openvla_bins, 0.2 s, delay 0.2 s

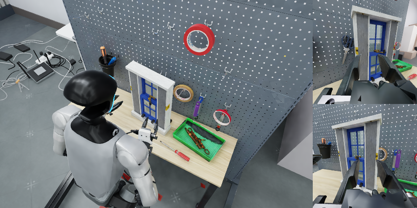R -20 74 949, 27 -88 39, 96 22 -16, 39. L -185 -23 1032, 82 -55 13, 53 66 -54, 39. Camera 1014, 0 -64 -77

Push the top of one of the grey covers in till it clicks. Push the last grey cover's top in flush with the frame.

128 128 128 128 127 128 124 128 128 128 128 128 128 125
